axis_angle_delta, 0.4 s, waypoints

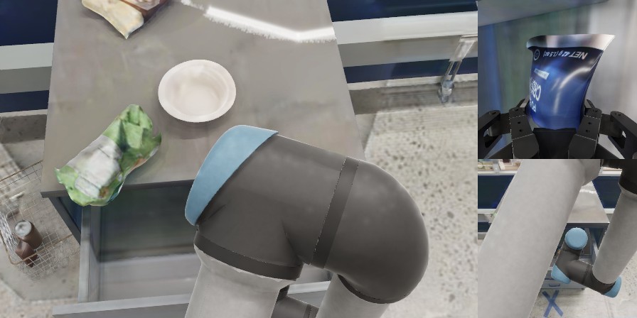R 572 -93 -143, 52 -2 -85, -85 3 -52, 55. Camera 118 16 929, 50 -7 -86, -13 -99 0

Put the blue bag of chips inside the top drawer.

position: 1.0 0.0 -1.8; rotation: 0.99 -0.17 0.03 0.5; gripper: 8.0
